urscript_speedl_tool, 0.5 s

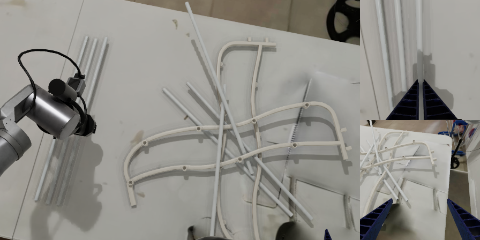R 380 1009 36, -4 56 83, 100 1 5, 103. L -267 1139 311, 4 98 18, 98 0 -21, 9. Camera 1162, 0 96 28, 100 0 0

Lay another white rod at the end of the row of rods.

speedl(in_tool([0.000, 0.000, 0.000, 0.00, 0.00, 0.00]), a=5) # right
rq_move(0) # right
speedl(in_tool([-0.002, 0.000, 0.011, 0.00, -0.01, 0.01]), a=5) # left
rq_move(194) # left
